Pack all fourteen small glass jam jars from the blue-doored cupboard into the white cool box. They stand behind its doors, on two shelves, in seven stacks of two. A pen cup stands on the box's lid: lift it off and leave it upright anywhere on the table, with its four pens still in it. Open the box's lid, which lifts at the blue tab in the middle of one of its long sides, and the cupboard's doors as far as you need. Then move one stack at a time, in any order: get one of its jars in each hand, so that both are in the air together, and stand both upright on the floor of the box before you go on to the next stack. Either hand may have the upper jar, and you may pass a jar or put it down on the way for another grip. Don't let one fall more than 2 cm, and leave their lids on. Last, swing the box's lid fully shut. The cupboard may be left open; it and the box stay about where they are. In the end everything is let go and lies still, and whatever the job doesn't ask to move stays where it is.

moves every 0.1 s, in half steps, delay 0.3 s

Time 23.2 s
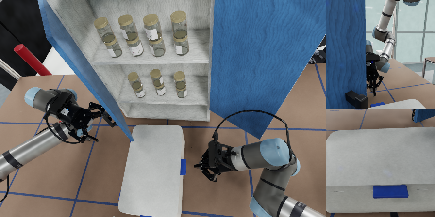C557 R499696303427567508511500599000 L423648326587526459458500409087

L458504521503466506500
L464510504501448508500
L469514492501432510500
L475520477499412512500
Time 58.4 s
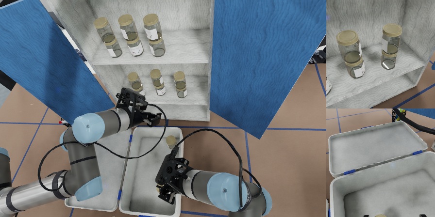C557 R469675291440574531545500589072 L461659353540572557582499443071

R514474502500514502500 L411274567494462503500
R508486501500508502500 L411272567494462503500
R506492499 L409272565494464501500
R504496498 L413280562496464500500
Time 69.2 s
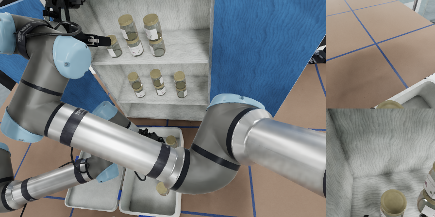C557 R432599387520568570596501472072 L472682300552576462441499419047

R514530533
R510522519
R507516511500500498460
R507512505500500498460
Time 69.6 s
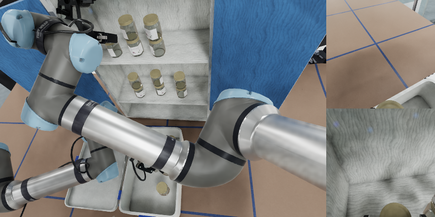C557 R434603394520568570596501472072 L472682300552576462441499419047

R504510504500500498460
R504508502
R502500496500500500460
R499492490500500500460
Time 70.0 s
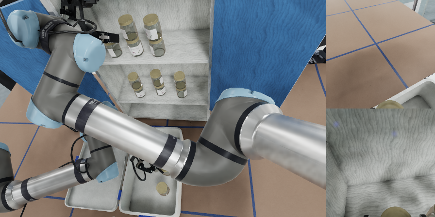C557 R435604396520568570596501472065 L472682300552576462441499419047

R495484472500500500460
R489478455500500500460
R477474426
R468474401
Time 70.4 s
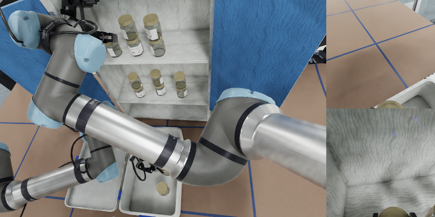C557 R435604396521568571596500472047 L472682300552576462441499419047

R466484393 L500508502
R465494391 L500516504
R469518403 L501542506502500500490
R474538414 L501566506
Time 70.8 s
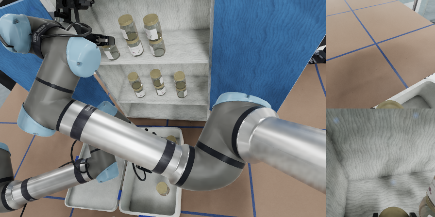C557 R434602389521568570596500471047 L472682300552576462441499419047

R478572430 L500584504
R481598442 L502598500
R485612457 L502586498
R486618469 L502572496
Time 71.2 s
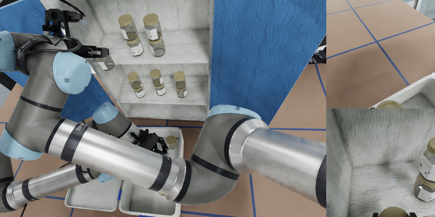C557 R430603377521568571596500471047 L471686301552576462442500419047

R490598479 L504546496
R490578485 L504528496
R493554489 L504514496
R495534493 L504508496
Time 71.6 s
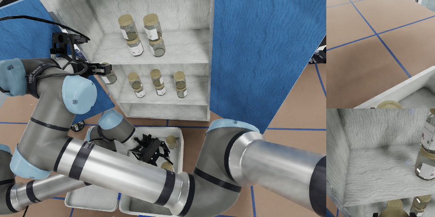C557 R429616372521568571596500471047 L471697301552577462442500419047

R495518494 L504504498
R496510496 L504502498
R496504496
R498502496
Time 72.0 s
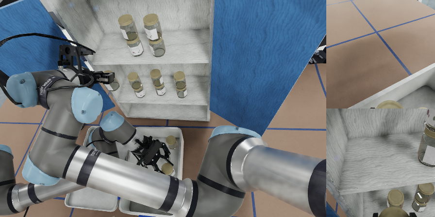C557 R428623371521568571596500472047 L471699301552577462441500419047

hold
hold
hold
hold
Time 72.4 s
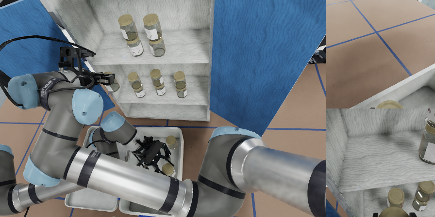C557 R428624371521568571596500472047 L472700301552577462441500419047

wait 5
L498508500
L498518500
L498540502
L498562502
L500570500
L500570498
L502562498
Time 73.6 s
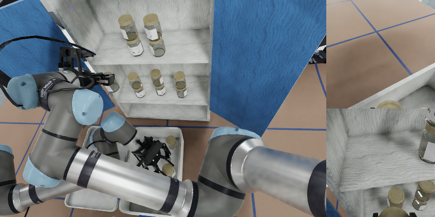C557 R428624370520568571596501472047 L471701301552577462441500419047

L502554498
L502538498
L502524498
L502514498500500500514
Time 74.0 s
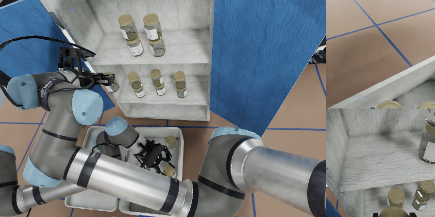C557 R428624370520568571596500472047 L471709301552577462441500419047

L502506498500500500511
L502502498500500500511
L502500498500500500511
L502490498500500500510
